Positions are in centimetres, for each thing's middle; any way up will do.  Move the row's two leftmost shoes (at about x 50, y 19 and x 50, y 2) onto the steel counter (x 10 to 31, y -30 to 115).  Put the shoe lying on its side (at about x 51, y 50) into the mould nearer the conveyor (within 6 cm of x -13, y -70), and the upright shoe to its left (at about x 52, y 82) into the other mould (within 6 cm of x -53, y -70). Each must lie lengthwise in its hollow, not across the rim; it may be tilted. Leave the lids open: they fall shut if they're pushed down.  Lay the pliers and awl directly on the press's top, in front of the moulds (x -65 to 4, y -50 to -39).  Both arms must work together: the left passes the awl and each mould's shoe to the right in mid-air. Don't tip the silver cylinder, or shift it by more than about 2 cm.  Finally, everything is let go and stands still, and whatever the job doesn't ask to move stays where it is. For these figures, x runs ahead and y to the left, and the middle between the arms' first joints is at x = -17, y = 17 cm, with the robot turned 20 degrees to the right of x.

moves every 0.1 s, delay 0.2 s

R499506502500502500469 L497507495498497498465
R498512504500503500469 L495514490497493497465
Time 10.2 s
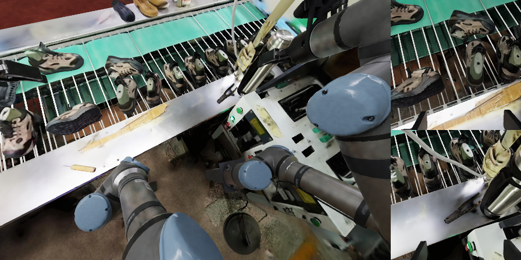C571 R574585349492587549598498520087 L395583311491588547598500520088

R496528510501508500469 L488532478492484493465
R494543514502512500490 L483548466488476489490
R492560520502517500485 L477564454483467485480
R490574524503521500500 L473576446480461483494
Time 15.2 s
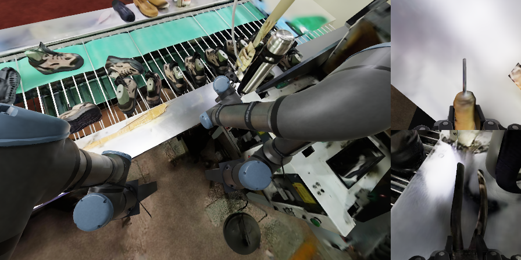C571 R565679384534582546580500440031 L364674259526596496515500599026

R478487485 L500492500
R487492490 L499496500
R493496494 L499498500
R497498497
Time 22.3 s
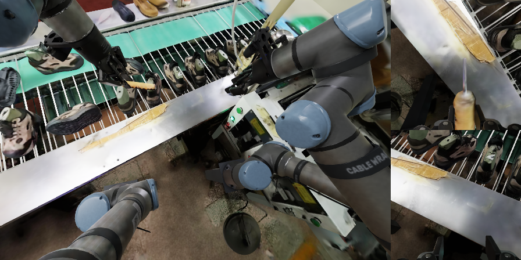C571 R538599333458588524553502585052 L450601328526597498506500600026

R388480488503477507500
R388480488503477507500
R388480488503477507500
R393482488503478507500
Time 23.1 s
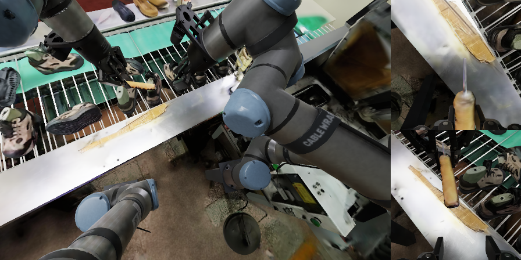C571 R486590328442581509517501598052 L450601327526597498506500600026

R450519497501493502500
R460527498501496501500
R466532499
R474532500
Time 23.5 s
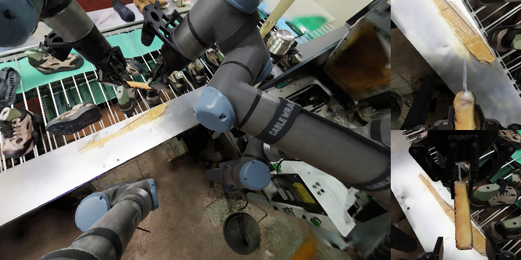C571 R470592327439579504507500600052 L450601327526597498506500600026

R480530500
R487521500500499500460
R492514500500500500460
R496508500500500500460
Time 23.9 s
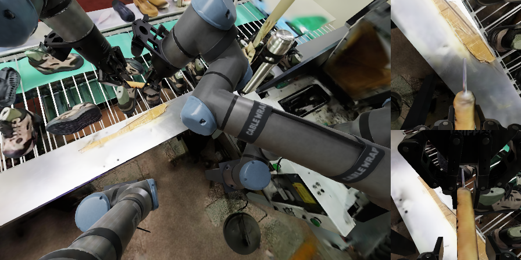C571 R463599327438579504506500600052 L450601327526597498506500600026

R498504500
R499502500500500500463
R499501499500499500473
R499501499500499500473
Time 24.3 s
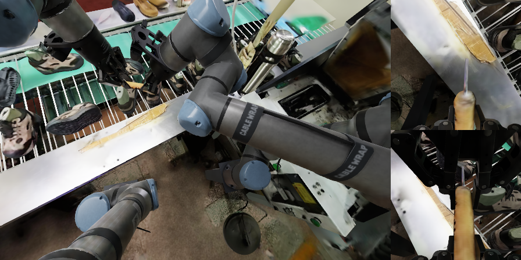C571 R462601327438579504506500600027 L450601327525597498506501600026

R499501498499499500473
hold
hold
hold
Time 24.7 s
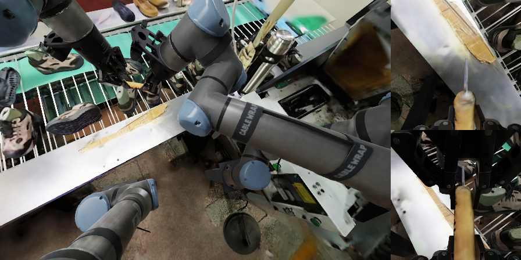C571 R462602327438579504506500600027 L450601327525597498506501600026

hold
L501500501501500499540
L501500501501500499540
L501499501501500499540
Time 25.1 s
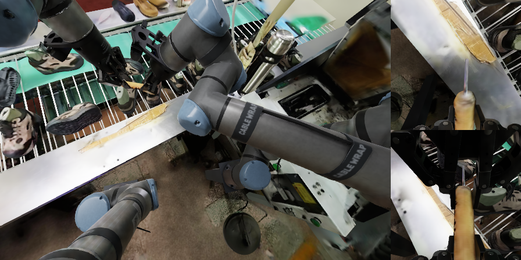C571 R462602327438579503506500600027 L450601327525597498506501600026

L501499502501500499540
L496493501500500500531
L492486501500500500516
R505500501500505499490 L481472501500499500500
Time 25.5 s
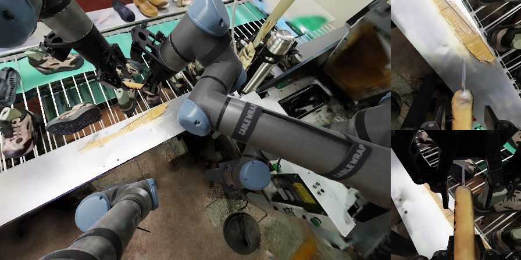C571 R462602327438579503505501600027 L450600327526597498506500600057

R510500503500509499490 L470461502
R523501505500521499490 L456463501500494500500
R536503507499531499490 L445467500499491501500
R549503510499541499490 L430483498499484501500
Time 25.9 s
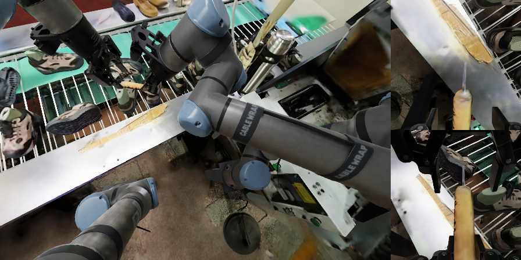C571 R463602327439579505508501600027 L446595328526597499505500600066

R558503512499549499490 L417498496499479501500
R564504513499554499490 L407510494499474501500
R568504514499557499490 L400517492499471501500
R570504514499558499490 L396522491499470501500
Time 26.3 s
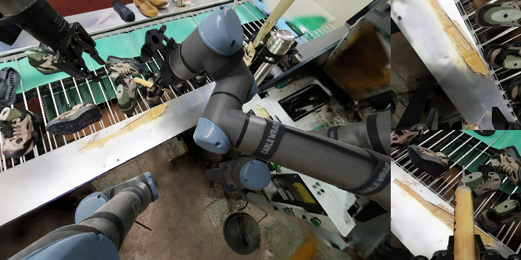C571 R473602329444580522538501592027 L430590327526597501494501600066

R571504514499559500490 L394524490499469501500
R572504514499559500490 L393525490499469501500
R573504513499559499490 L392526490499468501500
R577505513500559499490 L392527491499468501500
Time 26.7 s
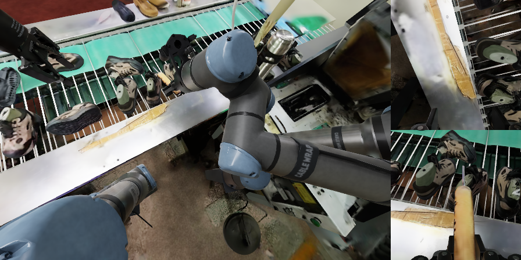C571 R489604332462582544577502564027 L406594326524597506470501595066

R580504512500559499490 L392527491499468501500
R586505512501559499490 L392527490499468501500
R591507511501559499490 L391527490499468501500
R598509511501558499490 L391527490499468501500
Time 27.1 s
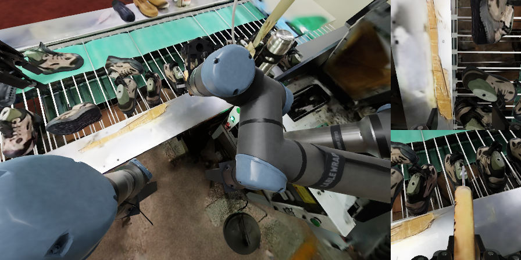C571 R507606335488583555598501520026 L380600324520597512446501584066

R604511511502558498490 L391527490499468502500
R609514510502557498490 L392528490499468502500
R611515509502555498490 L393531490499468502500
R613517507502553498490 L394536490500469501500
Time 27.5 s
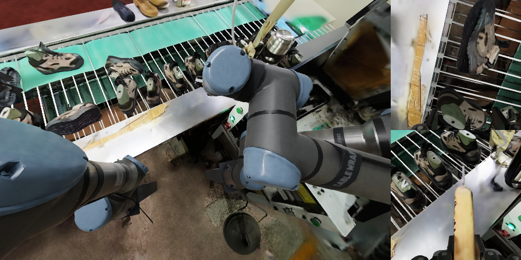C571 R530608338516583554596500471026 L355606321516597516426501567066

R613518506502551498490 L396540489500469501500
R613519505502549498490 L398546489500469501500
R614521505502548498490 L401550489500469501500
R612526505502546498490 L404556488500470500500
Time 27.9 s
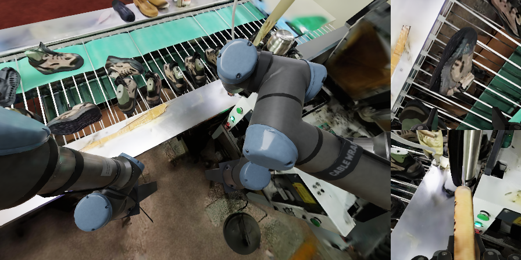C571 R556612340540581543574499433026 L329615319510598519411501545066

R611530505502544498490 L407560488500471500500
R601540505502537498490 L413563488500472500500
R593549506502531498490 L418563488500474500500
R575553506501522499490 L429558489500477500500
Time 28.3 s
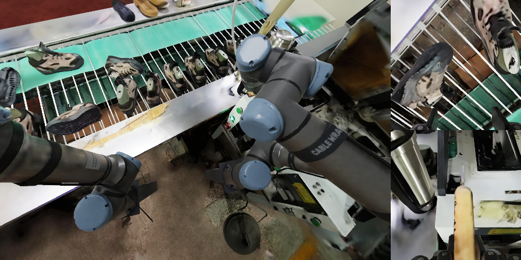C571 R583617342554580526543499410026 L306627316505598521402500521066

R560554505501514499490 L439552491500480500500
R543546504500508499490 L453541493500485500500
R530538503500504500490 L464531495499488500500
R519526502 L476520496499492500500
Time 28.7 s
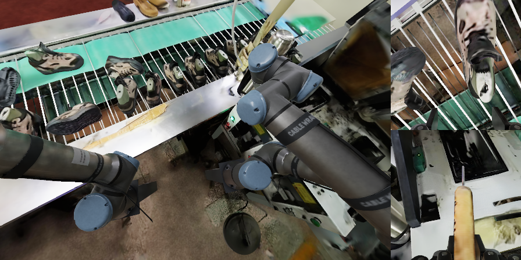C571 R602629344559579515524500403026 L289641313501598521400500502066

R512516501 L485512498500495500500
R507509500 L492507499
R504505500 L496504499
R502502500 L498503500
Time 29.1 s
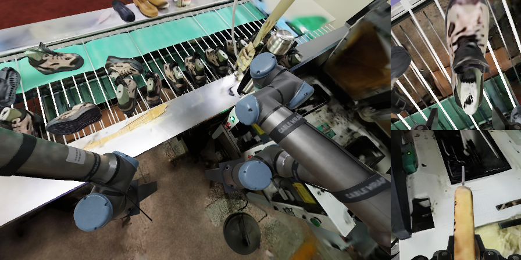C571 R607636345560579513521500402026 L282646312499598521400500494066

R502501500 L499502500
R501501500 L499502500
L500502500
L500502500
L500502501
L500502501
L500502501
L500502501
L500502500
L500502500
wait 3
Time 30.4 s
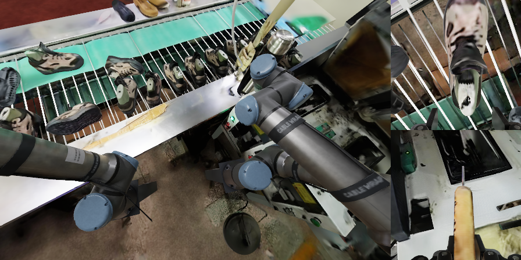C571 R608637345560579513521500402026 L281647312499598521400500493066

R500506499 L498507496
R501511498 L497512491499501500500
R502521497500501500490 L493524481499502500500
R502529496 L491535473499503500500
R502531496 L490541472500504500500
R502530497 L491543473500503500500
R501525498 L493542481
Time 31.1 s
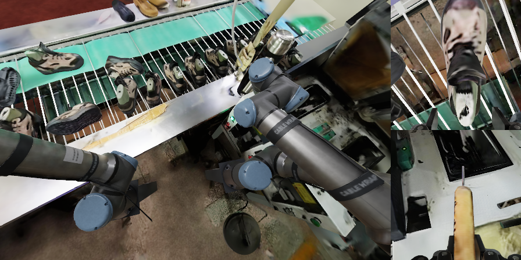C571 R608641344560579513521500402026 L280652309499598521400500494066

R500521498 L495540488
R500515499500501500522 L497539496
R500509499500501500522 L498538501
R499505500500501500522 L499533503
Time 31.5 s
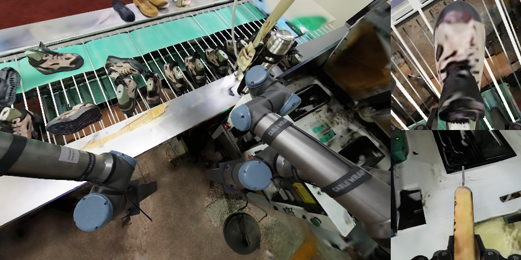C571 R608648344560579513520500402026 L278662304500598521400500496066

R499503500500500500522 L500529504
R499501500500500500513 L500519504500501500460
L500511503500501500460
L500505502500501500460
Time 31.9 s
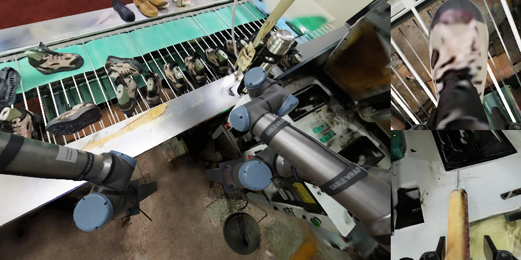C571 R609649343560579512519500402048 L278671304500598521400500496066

L500501501
L500499501500500500460
L500498501500500500463
L500498500500500500466
